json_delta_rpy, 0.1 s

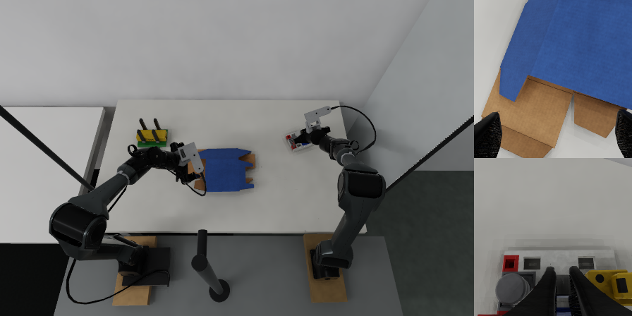R 481 -281 65, 65 18 -74, 36 -93 8, 14. L 290 141 133, 33 -41 -85, -90 -39 -16, 89. Camera -160 -27 1014, 48 1 -88, 3 -100 0

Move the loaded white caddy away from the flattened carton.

{"right": {"grip": 0.00}, "left": {"position": {"x": -1.6, "y": -0.2, "z": -2.0}, "rotation": {"roll": 0.1, "pitch": 0.9, "yaw": -2.9}, "grip": 0.96}}
